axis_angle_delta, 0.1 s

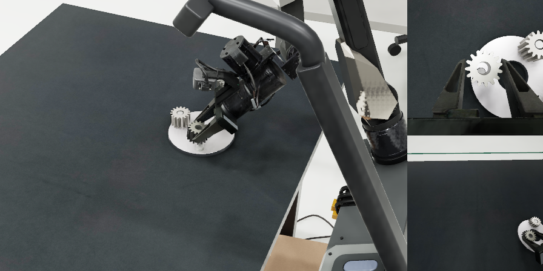R 303 140 56, 67 29 -68, 39 -92 0, 41. Camera -55 1006 841, 28 -71 -65, -93 -37 0

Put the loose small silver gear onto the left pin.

position: -0.1 0.1 0.9; rotation: 0.14 0.73 0.67 0.5; gripper: 0.0
